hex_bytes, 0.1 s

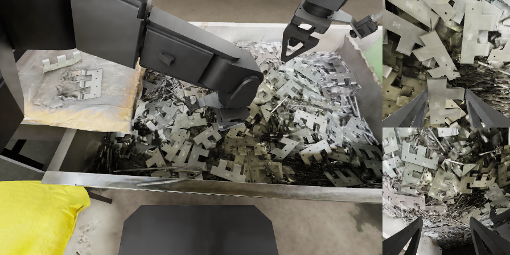R 236 257 369, -7 100 5, -52 1 -85, 65. L 80 397 258, -11 99 1, -20 -3 98, 51. Base. Camera 503, 0 86 51, 100 0 0

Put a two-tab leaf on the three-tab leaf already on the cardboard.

8008008008008008005758C485676080A80370CA1E800800800
